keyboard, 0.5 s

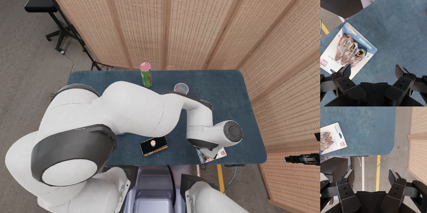R 543 550 1, 0 100 0, 100 0 -1, 64. L 235 737 98, 1 100 4, -84 -1 55, 85. Camera 854, -1 92 39, 100 1 0

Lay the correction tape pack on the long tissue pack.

R> a1 x1 L> d42 f34 s12 e20
